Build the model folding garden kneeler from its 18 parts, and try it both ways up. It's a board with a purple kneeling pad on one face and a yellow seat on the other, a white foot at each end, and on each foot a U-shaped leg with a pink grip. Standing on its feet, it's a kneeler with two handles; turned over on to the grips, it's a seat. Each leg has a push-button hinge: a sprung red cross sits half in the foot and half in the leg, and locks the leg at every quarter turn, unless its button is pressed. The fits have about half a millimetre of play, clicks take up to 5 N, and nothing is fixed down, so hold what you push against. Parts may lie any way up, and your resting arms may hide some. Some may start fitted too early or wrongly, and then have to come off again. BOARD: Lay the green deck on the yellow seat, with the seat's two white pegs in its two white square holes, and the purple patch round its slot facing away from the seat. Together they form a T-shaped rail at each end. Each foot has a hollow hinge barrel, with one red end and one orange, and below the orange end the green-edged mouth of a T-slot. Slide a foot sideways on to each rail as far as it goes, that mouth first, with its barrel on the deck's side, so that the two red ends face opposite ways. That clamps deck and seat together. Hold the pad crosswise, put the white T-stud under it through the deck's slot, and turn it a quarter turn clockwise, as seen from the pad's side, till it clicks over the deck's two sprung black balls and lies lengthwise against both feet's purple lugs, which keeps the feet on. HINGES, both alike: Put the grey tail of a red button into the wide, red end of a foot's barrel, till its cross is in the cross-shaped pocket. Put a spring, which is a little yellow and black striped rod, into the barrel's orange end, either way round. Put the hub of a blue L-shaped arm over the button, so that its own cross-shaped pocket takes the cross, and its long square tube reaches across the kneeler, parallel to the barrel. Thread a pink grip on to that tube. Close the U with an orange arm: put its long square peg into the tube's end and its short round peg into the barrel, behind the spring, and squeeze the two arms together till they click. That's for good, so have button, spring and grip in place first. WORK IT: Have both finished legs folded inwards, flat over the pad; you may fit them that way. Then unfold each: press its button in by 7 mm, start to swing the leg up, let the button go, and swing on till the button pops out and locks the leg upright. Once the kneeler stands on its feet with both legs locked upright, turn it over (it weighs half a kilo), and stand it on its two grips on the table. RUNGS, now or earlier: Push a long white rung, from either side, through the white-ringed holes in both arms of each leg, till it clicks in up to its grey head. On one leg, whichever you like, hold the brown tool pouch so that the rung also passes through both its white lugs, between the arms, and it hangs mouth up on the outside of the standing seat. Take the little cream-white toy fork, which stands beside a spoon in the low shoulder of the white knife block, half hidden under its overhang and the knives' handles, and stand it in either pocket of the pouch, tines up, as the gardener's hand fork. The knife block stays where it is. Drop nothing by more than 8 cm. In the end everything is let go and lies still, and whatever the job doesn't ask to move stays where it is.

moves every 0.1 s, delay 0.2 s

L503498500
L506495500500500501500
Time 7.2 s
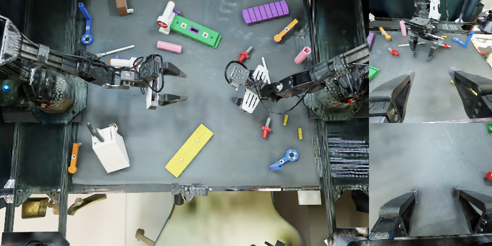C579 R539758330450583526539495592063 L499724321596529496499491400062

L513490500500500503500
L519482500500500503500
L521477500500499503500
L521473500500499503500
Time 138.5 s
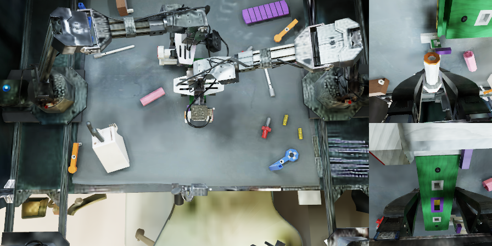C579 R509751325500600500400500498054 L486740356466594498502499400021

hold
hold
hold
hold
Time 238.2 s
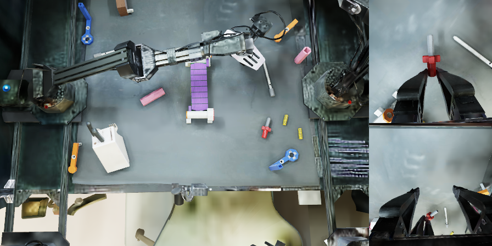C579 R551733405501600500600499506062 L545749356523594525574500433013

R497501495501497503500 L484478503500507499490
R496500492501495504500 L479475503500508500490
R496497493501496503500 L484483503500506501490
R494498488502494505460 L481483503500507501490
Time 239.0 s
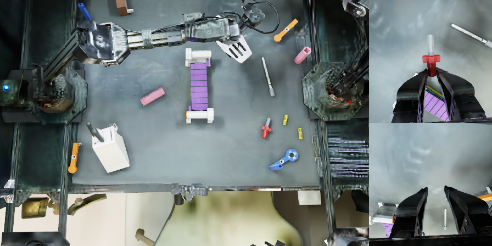C579 R549736400493600500598507516024 L533732356527594521561500421012

R489500481502490508500 L469495502499509502490
R487501477502488510500 L463491503499510501490
R490500483502492507500 L474495504500507501490
R490500483502492507500 L473500504500507501490
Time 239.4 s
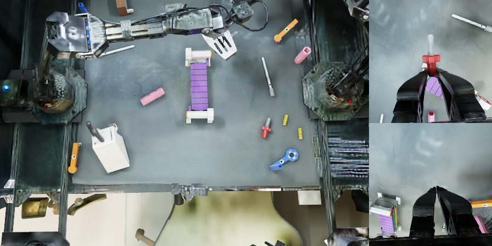C579 R546738395485599499595515527000 L523725357530594518552500415012

R490501481502490508500 L467505502499509502490
R487502476502488510500 L461503502499510501490
R490501483501492507500 L474505503499507501490
R490501483501492507500 L473511503499507502490
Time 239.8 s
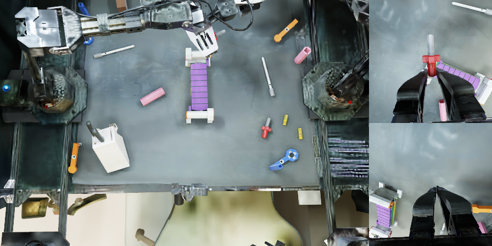C579 R543739389476597498590522537000 L512721357532593515543500410012

R489502481502490509500 L467516501499509503490
R487503476502488510500 L461518502499511502490
R490500483501492507500 L473515503499507502490
R490501482501492507500 L474521502499507502490
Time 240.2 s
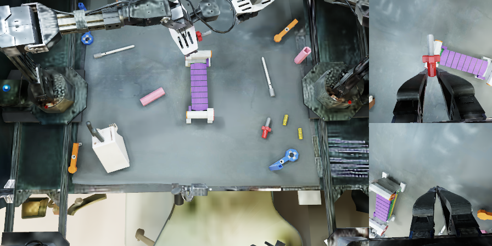C579 R540741383468595496583530548000 L500721358534593512532500405012

R489502480501490508500 L470528501499509503490
R487503477502489510500 L465530501499510502490
R490501482501492507500 L476525502498506502490
R491502482501493507500 L479530502498506503490
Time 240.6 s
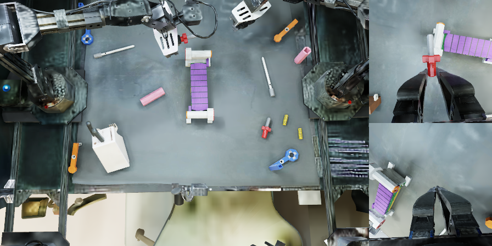C579 R538743377461592493574536557000 L490724358536593509521501402012

R490503480501491508500 L478537500498509503490
R489504477501489509500 L473543501498510503490
R492502482500492507500 L481533501498506503490
R490503480501491508500 L489532499498504503490
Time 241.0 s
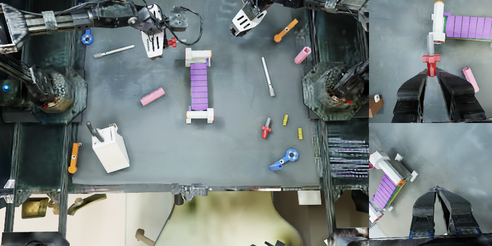C579 R535744371454588489563541565000 L481731359536593505509502400012

R489505477501490509500 L494534495498504503490
R489505476501490509500 L495535495498504503490
R489505479499492506500 L498530495497502504490
R490505484499494504500 L500525495497501505490
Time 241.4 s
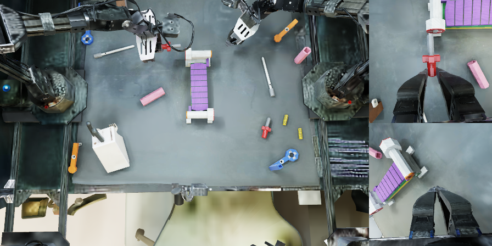C579 R532745364447583485550546573000 L478737359538592503502503400012

R491506486499495503500 L501521495497500505490
R492505488499495503500 L502519495497500505490
R494505489499496502500 L502518495497500504490
R496506491499497501500 L504516495498501504490
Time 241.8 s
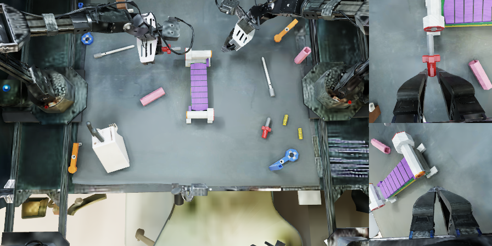C579 R528745360443580481541549577000 L478740358537593502501502400012

R496505492 L503515495498500503490
R495504493 L503515495498500503490
R494503495 L502515497498500504490
R493502496 L502514496498500504490
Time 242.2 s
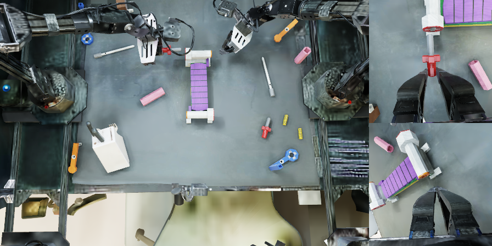C579 R527746358442579479539549578000 L478741358537593502501502400012

R494501497 L501515497498500504490
R495500499 L501510497
R496500499 L502505499
R496500499 L502503499
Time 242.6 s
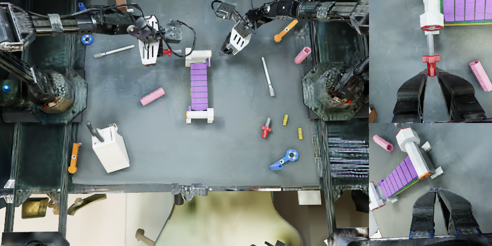C579 R526747357442579478538549578000 L478743357535594501501501400012

R496500499
R497499499
R498499499
hold
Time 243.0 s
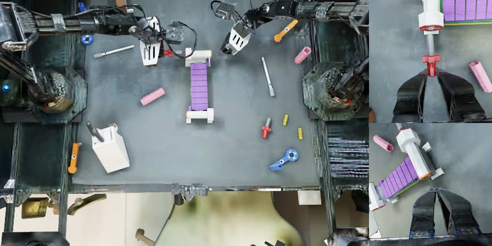C579 R525747357442579478538550578000 L479745357534594500501500400012

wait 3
R498500500
R497500500 L500501500
R494499499 L500503499499501501490
R493499499 L501504499
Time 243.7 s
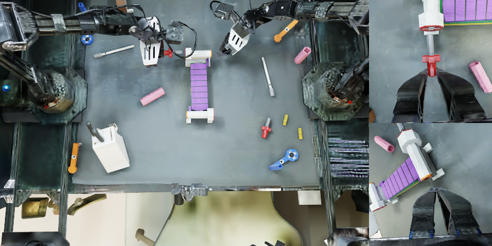C579 R525747357442579478538550578000 L479745357534594500501500400012

R494499499500501501500 L501504499500502501490
R496499500 L501502500
R497499500 L502502499
R496499500 L503502499500502501490
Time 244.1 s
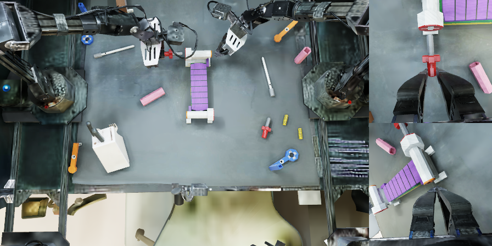C579 R523747356442578478539550577000 L479746356533594499501499400012

R497500500 L503502500
L504501500
L503500500
L502499500
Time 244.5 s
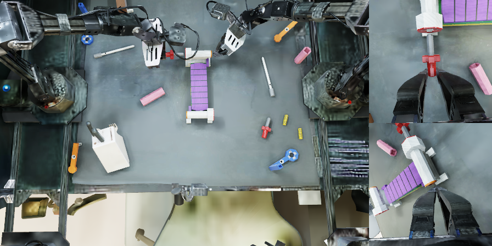C579 R522747356441578478538550577000 L480747356533594499500499400012

hold
hold
hold
hold
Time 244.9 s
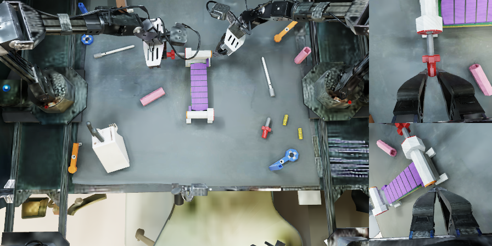C579 R521747356441578479538550577000 L481746356533595499500499400012

L501500501
L503500501
L505500500
L507500500
L508500499
L508500500
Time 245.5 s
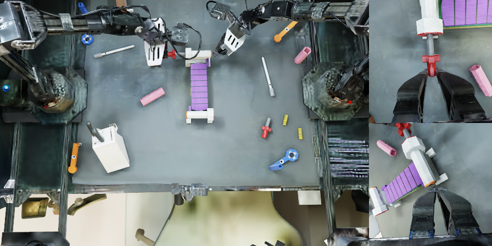C579 R521747356441578479538550577000 L482746356532595499499499400012

L507500500
L507499499
L505499500
L505499499
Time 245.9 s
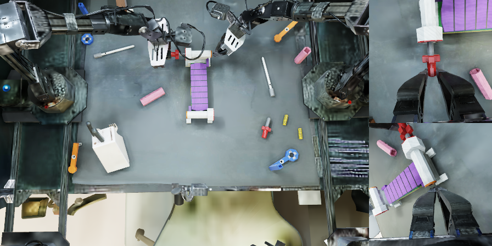C579 R521747356441578479538550577000 L484747356532595499498499400012

L506499499
L507499500
L508499500
L508499499
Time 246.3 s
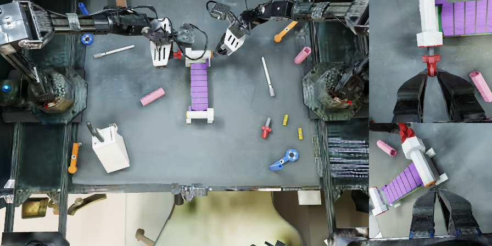C579 R521747356441578479538550577000 L486747356532595499498499400012

L507500499
L507500499
L508500499
L508499500
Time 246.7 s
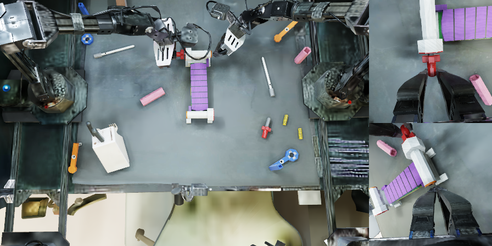C579 R521747356441578479538550577000 L489747356532595499498499400012

L507500500
L508499499
L507500499
L506499499
